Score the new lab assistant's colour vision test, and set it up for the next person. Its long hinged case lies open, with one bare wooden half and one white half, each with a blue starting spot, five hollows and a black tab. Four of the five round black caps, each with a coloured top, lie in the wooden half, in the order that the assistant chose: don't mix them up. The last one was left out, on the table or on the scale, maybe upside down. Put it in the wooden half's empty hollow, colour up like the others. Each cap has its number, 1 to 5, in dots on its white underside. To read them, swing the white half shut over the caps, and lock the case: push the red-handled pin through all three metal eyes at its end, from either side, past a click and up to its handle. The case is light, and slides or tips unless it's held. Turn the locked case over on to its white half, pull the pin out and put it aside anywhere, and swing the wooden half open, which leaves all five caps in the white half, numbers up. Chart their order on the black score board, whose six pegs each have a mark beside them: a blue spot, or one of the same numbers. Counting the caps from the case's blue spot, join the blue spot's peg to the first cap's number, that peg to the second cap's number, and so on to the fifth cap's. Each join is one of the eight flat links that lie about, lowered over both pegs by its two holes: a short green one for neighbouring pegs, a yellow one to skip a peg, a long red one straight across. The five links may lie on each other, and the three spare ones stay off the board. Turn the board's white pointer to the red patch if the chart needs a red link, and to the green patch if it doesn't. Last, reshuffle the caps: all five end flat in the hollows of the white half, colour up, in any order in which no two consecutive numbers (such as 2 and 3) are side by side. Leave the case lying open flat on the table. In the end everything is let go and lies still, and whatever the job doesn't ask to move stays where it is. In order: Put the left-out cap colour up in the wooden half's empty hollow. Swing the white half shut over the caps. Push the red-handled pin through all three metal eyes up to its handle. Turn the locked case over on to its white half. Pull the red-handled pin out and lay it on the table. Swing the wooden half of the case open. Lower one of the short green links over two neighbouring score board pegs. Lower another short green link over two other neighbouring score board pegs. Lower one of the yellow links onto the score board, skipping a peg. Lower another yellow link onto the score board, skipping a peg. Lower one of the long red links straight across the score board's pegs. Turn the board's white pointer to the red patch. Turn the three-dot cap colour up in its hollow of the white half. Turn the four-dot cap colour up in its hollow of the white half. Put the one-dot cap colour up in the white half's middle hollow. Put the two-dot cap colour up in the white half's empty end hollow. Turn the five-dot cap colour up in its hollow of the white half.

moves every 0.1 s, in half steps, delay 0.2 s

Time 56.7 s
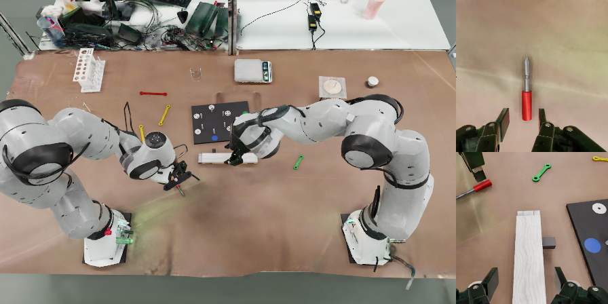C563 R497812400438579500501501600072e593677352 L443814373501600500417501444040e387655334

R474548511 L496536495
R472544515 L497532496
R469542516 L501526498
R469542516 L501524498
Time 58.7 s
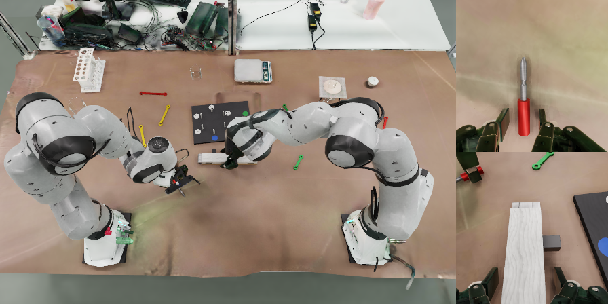C563 R492823401439579499500501600064e586686356 L443823372500600500417500444040e397658341

R504492497500500500460 L500498500500500500461
R504492497500500500460 L498498499500500500476
R504492497500500500460 L498498499500500500485
R504492497 L498498499500500500485
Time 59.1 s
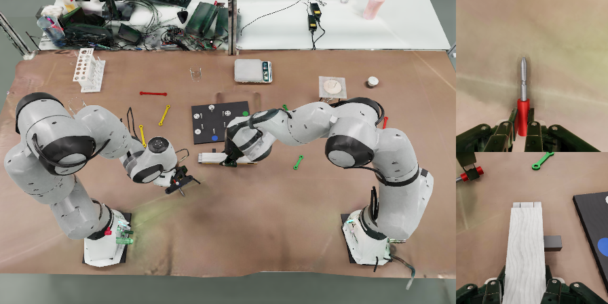C563 R492823401439579499500501600045e586686356 L443823372500600500417500444015e397658341

R504492497 L498498499500500500485
R504492497
R505492496
R503492495
R503492495
R503494495
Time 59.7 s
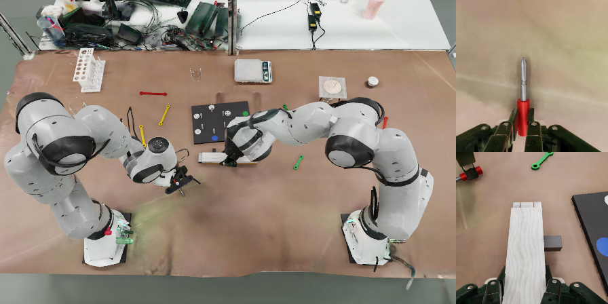C563 R492823401439579500500500600045e586685356 L443823372500600500417500444015e397658341

R502496496
hold
hold
hold
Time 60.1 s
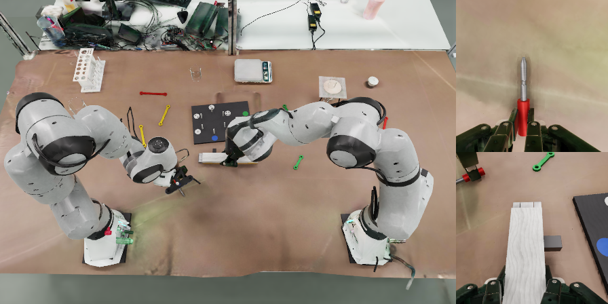C563 R493822400439579500500500600045e587685356 L443823372500600500417500444014e397658341

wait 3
R497504501
R497506501
R497506501 L497484501
R497506501 L498470499
R497506501 L498440499
R497506501 L500414500
R497506501 L499404502
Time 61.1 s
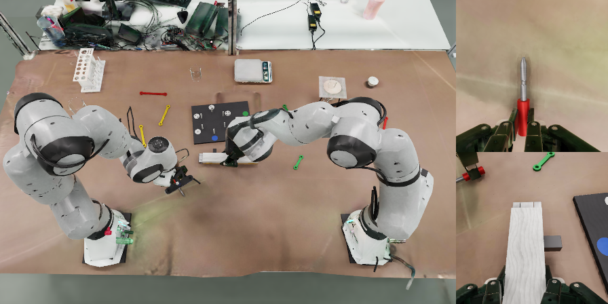C563 R493822400439579500500500600045e587684355 L443822372500600499417500445014e395658339

R497506501 L503406499504484497490
R497506501 L505416498504470497490
R497506501 L507446495503456499490
R499506502 L512470495501450498490
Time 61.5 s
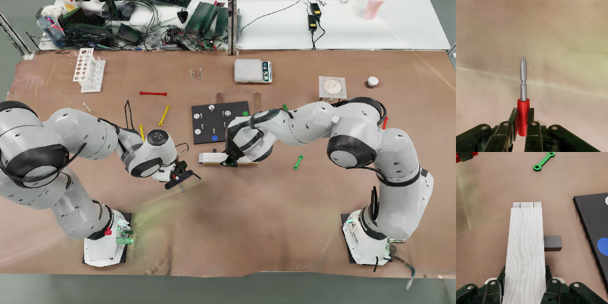C563 R493822400439579500500500600045e587684355 L444810373500600499419499442014e384654331

R498504504 L513490496500446500490
R496504503 L515500497500444500490
R496502503 L519502499499444502490
R496500503 L522502500497444501490
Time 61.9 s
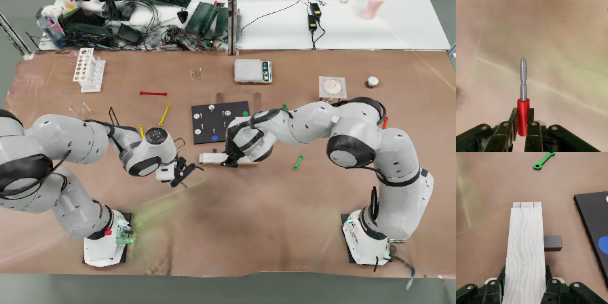C563 R493823400439579499500501600045e587685356 L445805372500600501435501424014e378654325

R495498502 L525502504497442501490
R494498503 L527502505497442501490
R494498503 L530502507497442501490
R496500503 L531504505497444501490
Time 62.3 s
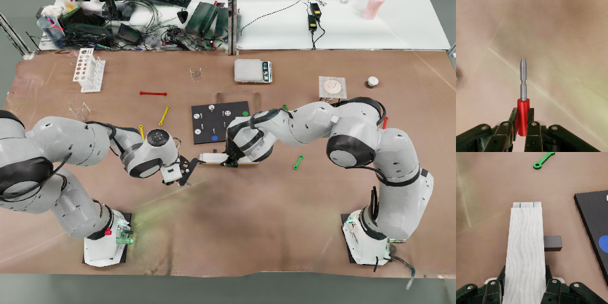C563 R493823400439579499500501600045e587685356 L447804371501600501458501409014e379654324

L534506504497444501490
L534508504497444501490
L535510502496442503490
L534510504495442502490
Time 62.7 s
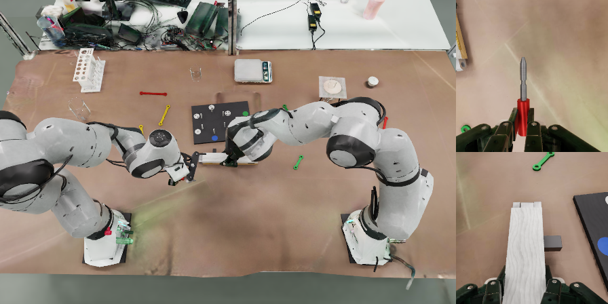C563 R493823400439579499500501600045e586685356 L449803371501600502485502401014e380654324

L534510504495444502490
L536510505496444500490
L537510503496444500490
L538510502496442500490
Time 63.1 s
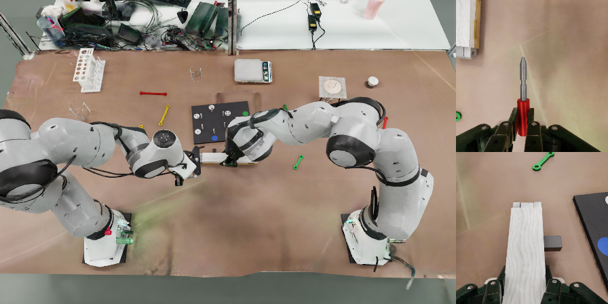C563 R492823400439579499500501600045e586685356 L452803371501600502513502401014e382654324

L536510501495442502490
L536510501495442502490
L538510502495444502490
L537510503496444500490
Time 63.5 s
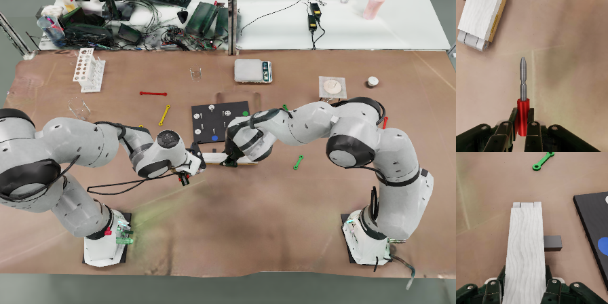C563 R492823400439579499500501600045e586685356 L454804370501600502541501409014e384654325

L537510503496444500490
L535510502496444500490
L536510501495444502490
L536510501496442503490
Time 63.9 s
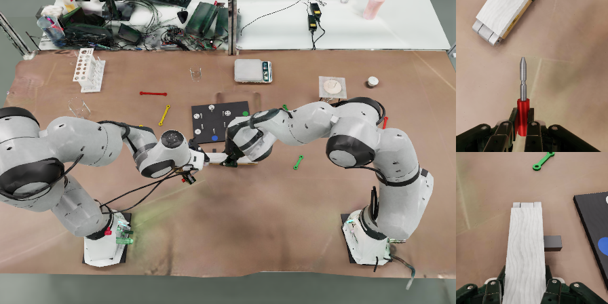C563 R492823400439579499500501600045e586685356 L457803370501600502564501424014e385654326

L538510502496442503490
L538510502497444501490
L537512503497444501490
L536512505497446501490
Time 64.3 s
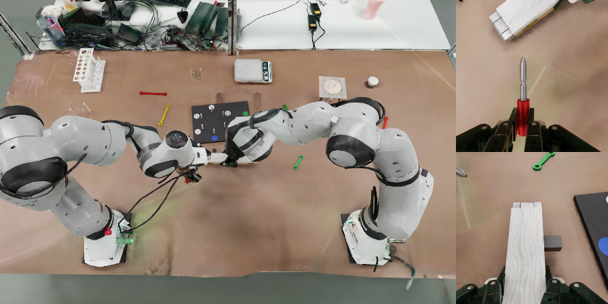C563 R492823400439579499500501600045e586685356 L460803369501600501584500445014e387654327

L536512505496446503490
L536510505496446503490
L536518505496444503490
L535526507497444501490
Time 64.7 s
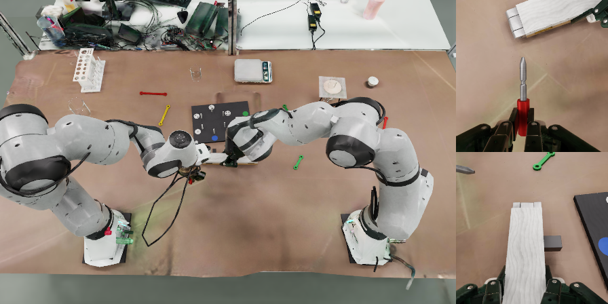C563 R492823400439579499500501600045e586685356 L463803369501600501596500471014e389655329

L529550509497460501490
L526568511499476502490
L522578514499488502490
L522576514499492502490
